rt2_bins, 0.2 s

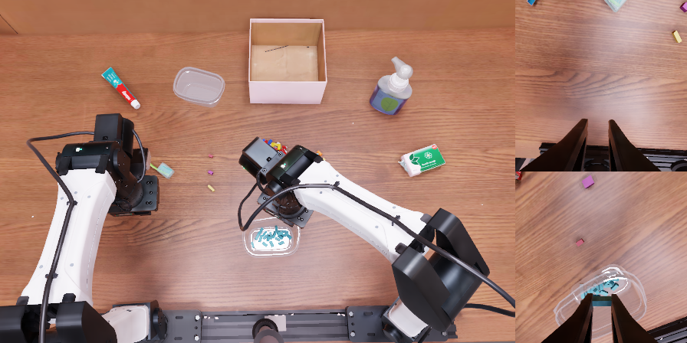R 225 -29 92, -1 -1 -100, -53 -85 1, 15. L 229 260 140, -1 -1 -100, 5 -100 1, 19. Camera 24 31 909, 34 0 -94, -2 -100 0

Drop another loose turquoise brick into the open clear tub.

0 121 132 121 129 127 138 222 128 128 128 128 128 128 200
